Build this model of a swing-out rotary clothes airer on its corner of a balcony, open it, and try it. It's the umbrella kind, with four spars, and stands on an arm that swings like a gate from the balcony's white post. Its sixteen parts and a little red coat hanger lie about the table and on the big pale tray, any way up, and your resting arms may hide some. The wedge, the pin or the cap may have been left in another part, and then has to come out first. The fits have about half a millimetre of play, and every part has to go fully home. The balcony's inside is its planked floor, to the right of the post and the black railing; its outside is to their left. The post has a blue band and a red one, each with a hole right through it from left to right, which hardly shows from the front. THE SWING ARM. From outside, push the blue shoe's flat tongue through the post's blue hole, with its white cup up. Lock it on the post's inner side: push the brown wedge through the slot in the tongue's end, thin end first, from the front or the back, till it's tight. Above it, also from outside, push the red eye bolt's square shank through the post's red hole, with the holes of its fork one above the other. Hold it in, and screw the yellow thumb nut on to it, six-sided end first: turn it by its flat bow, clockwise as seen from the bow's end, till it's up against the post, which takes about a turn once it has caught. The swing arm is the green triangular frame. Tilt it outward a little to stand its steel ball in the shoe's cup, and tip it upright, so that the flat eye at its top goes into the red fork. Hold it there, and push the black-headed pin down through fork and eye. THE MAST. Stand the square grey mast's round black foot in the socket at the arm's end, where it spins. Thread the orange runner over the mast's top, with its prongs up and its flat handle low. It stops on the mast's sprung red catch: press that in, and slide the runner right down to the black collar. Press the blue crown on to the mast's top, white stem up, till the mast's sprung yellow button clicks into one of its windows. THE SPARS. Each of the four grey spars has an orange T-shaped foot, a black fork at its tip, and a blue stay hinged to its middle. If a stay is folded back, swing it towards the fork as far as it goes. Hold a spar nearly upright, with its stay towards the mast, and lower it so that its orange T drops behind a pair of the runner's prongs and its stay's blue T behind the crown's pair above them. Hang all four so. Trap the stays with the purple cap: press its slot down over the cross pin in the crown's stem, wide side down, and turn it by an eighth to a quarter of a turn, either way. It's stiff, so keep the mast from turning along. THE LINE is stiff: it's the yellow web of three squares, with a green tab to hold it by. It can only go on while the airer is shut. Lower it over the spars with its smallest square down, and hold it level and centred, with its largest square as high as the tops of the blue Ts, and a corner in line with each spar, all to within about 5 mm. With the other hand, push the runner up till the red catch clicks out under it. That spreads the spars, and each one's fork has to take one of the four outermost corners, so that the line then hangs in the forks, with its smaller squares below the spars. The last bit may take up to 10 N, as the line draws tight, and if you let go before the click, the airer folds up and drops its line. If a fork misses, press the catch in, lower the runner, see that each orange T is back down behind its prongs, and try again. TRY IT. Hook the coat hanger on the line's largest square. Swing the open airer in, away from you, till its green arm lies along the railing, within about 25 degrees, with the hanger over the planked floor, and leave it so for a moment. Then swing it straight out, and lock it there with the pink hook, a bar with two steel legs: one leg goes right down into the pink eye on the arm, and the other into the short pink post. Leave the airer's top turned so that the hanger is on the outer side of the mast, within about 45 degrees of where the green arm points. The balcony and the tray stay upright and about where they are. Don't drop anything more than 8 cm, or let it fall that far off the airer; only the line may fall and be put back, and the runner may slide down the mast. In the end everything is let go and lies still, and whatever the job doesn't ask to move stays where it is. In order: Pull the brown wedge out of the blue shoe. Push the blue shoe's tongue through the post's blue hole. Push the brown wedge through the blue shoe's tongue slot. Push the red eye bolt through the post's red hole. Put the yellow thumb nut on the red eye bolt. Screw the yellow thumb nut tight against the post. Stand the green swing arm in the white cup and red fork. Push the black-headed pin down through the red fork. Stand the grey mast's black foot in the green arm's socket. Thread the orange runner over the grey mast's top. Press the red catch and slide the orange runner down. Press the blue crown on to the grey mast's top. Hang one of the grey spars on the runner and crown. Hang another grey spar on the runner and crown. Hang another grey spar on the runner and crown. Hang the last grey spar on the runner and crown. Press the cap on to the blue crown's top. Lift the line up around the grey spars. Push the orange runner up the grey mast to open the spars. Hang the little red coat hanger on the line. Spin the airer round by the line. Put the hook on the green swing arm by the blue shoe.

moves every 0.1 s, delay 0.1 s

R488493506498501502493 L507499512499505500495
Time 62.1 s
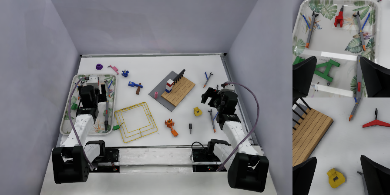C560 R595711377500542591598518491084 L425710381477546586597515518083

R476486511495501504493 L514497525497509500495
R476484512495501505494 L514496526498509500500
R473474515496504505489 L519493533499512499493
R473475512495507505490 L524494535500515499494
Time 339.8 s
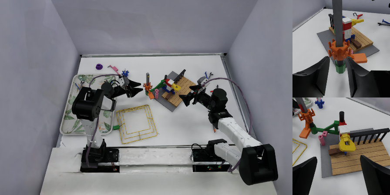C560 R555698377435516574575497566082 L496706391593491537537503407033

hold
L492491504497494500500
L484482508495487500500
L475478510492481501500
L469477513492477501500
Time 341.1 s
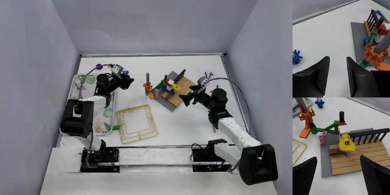C560 R555698377435516574575497566082 L479703406565512575576484437033

L482525543489481510500
L487517536493485509500
L487518536492484510500
L486520534492483511500
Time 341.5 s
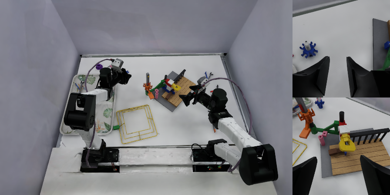C560 R555698377435516574575497566082 L473709417550526583586483453033

L489514530494486510500
L488515527494487511500
L487515523494488511500
L488513525494488511500
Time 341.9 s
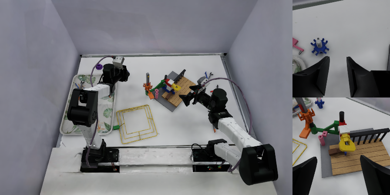C560 R555698377435516574575497566082 L469715424536537586593487466033

L492510519496491509500
L493510515496492508500
L495509512497494508500
L495508513498494508500
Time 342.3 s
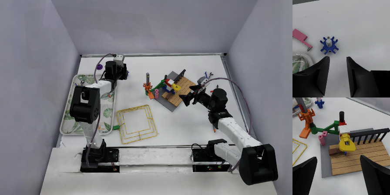C560 R555698377435516574575497566082 L466718428525545586597491476033

L497507513498495507500
L497506512499496507500
L497505512499496507500
L498504512499496506500
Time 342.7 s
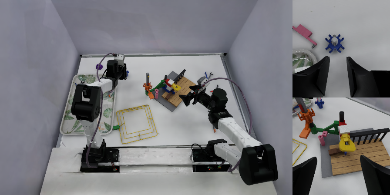C560 R555698377435516574575497566082 L463722429518550585598495482033

L500502511500497505500
L502500510501498504500
L503499509502499503500
L504497509502500503500
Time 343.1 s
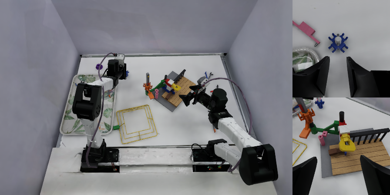C560 R555698377435516574575497566082 L462723430514553584599498485033

L504496509503501502500
L505496509503501502500
L505497508503501502500
L503497506
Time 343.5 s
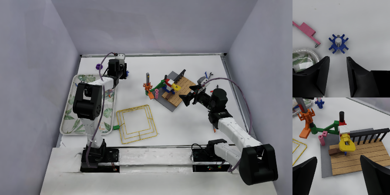C560 R555698377435516574575497566082 L462723431514553584599499485033

L501496504
L499495503
L499495503
L500496503
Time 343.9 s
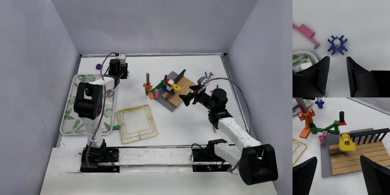C560 R555698377435516574575497566082 L463724432513553584599501484033

L500497502
L499498501
hold
hold
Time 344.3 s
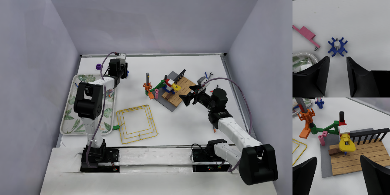C560 R555698377435516574575497566082 L463723432513551585599501484033

hold
L499504508
L499508515501499499500
L499511520
L498514517
L499514512
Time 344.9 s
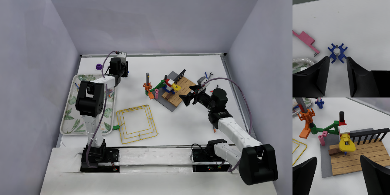C560 R555698377435516574575497566082 L464724436514550586599501484033

L499510509
L499508508
L498509507
L498510506
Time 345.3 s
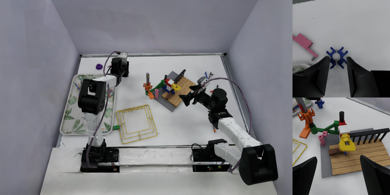C560 R555698377435516574575497566082 L464727439513550585599501484033

L498510506
L498509505499499500500
L498506504
L497503502
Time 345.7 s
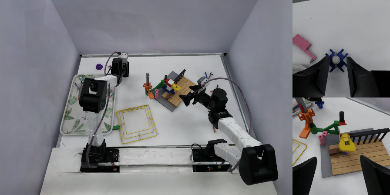C560 R555698377435516574575497566082 L465729441513550585599501484033

L497503501
L497503500
L497503500
L498503500
L498503500
L498502500
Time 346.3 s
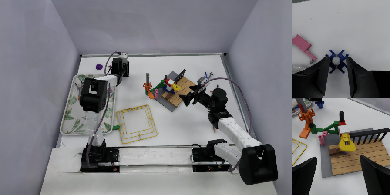C560 R555698377435516574575497566082 L465730441513550585599501484033

hold
hold
hold
L500500500500500500467
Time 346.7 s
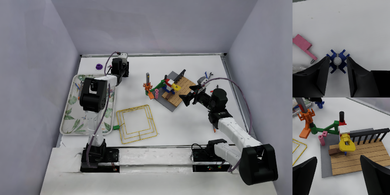C560 R555698377435516574575497566082 L464730441513551585599501484033

L501500500500500500467
L501500499500500500478
L500500500500500500487
L501500500500500500487
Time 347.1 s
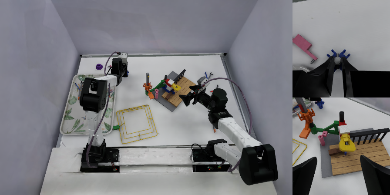C560 R555698377435516574575497566082 L464730441513551585599501485014

L501500500500500500487
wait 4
L502479500501500499490
L503457501502501499490
L512440499502505499490
L520426496503510500490
L532422490502516500490
L545428482500522501490
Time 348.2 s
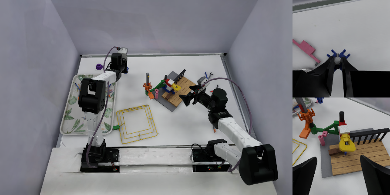C560 R555698377435516574575497566082 L465719443514550585599501483014

L553437473498526502490
L554445464496528503490
L549446458496528503490
L545442455497528503490
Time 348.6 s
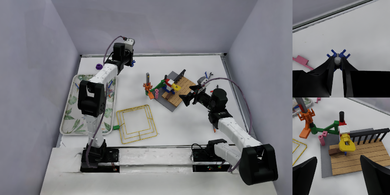C560 R555698377435516574575497566082 L479701441531550581593502463014

L541439451498527502490
L539438447499527502490
L537440442499527501490
L535442438499527501490
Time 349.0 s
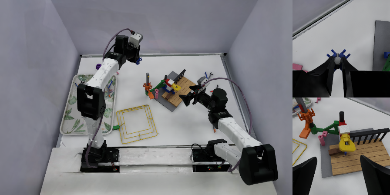C560 R555698377435516574575497566082 L490686432547551572583503444014

L531445435499527501490
L528446432499527500490
L525448429499526500490
L522449426499526499490
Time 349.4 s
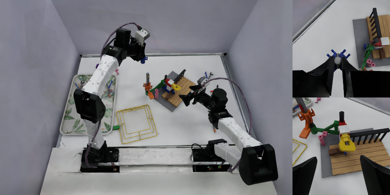C560 R555698377435516574575497566082 L499670419561551561569504427014

L515463441499520500490
L511473444499518499490
L508482448498516500490
L508487450498516500490
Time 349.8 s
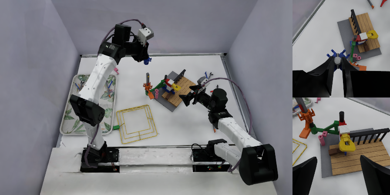C560 R555698377435516574575497566082 L504660406570550551556505417014

L507489455498514499490
L506497466498511499490
L504506475498508499490
L503512481498506500490
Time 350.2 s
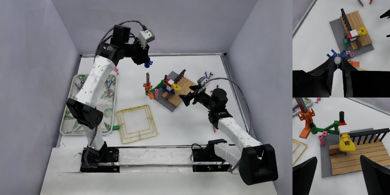C560 R555698377435516574575497566082 L505658399574550545549504413014

L504510485499506499490
L505503487501506498490
L505497488503505497490
L505496488503505497490
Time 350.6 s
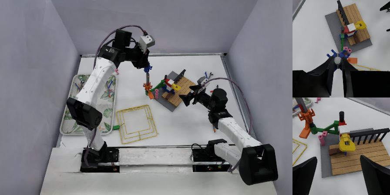C560 R555698377435516574575497566082 L505665398573554541549501413014

L505496488503505497490
L505494488503505497490
L505492488503505497490
L504490488503505497490
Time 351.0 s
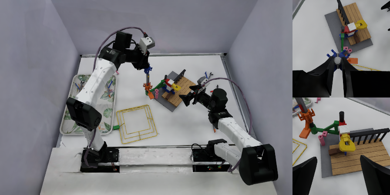C560 R555698377435516574575497566082 L505666398573554541549501413014

L504490487503505497490
L504490487502505497490
L504491486502505497490
L504491488502504498490
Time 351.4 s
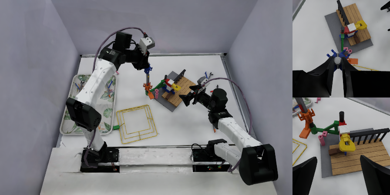C560 R555698377435516574575497566082 L505666397574553541548501412014

L503494491502503499490
L503498496
L501502500
L500504502
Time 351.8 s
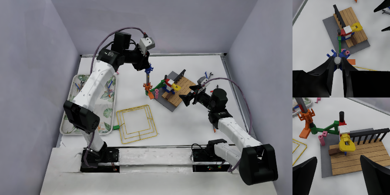C560 R555698377435516574575497566082 L506663394577550540545503411014

L500504502
L500504502
L500504502
L500504502
L500504502
L500504502
L500504502
L500503502
L500504501
L500505501498500500490
L499507501
L499509502
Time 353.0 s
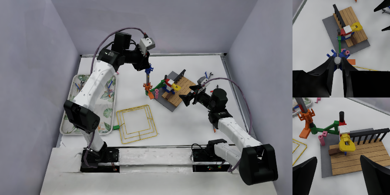C560 R555698377435516574575497566082 L507663394577550540545503410014

L499508502
L499502502
L499498502
L499497502
